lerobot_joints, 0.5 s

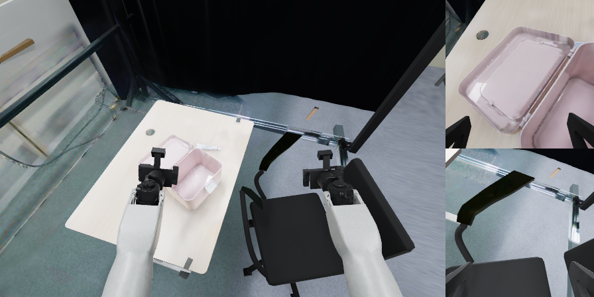R joints 6 -9 -1 96 -1 -39 0, 597 -300 178, 78 -9 -62, 0 -99 14, 89. L joints -6 9 0 -98 0 39 1, 602 294 199, 81 8 -59, -2 -99 -16, 89. Torso joints -240. Base. Camera 159 59 910, 60 0 -80, 0 -100 -1
{"right_j1.pos": 5.7, "right_j2.pos": -9.2, "right_j3.pos": -0.7, "right_j4.pos": 96.4, "right_j5.pos": -0.9, "right_j6.pos": -39.4, "right_j7.pos": -0.1, "right_grip.pos": 99, "left_j1.pos": -5.6, "left_j2.pos": 9.5, "left_j3.pos": 0.3, "left_j4.pos": -98.4, "left_j5.pos": -0.4, "left_j6.pos": 39.0, "left_j7.pos": 0.9, "left_grip.pos": 99, "t1.pos": -240.0, "forward.pos": 0.0, "left.pos": 0.0, "turn_left.pos": 0.0}

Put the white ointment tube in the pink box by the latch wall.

{"right_j1.pos": 5.7, "right_j2.pos": -9.2, "right_j3.pos": -0.6, "right_j4.pos": 96.4, "right_j5.pos": -0.9, "right_j6.pos": -39.4, "right_j7.pos": -0.1, "right_grip.pos": 99, "left_j1.pos": -5.6, "left_j2.pos": 9.5, "left_j3.pos": 0.3, "left_j4.pos": -98.4, "left_j5.pos": -0.4, "left_j6.pos": 39.0, "left_j7.pos": 0.9, "left_grip.pos": 99, "t1.pos": -240.0, "forward.pos": 24.7, "left.pos": 5.8, "turn_left.pos": -2.7}
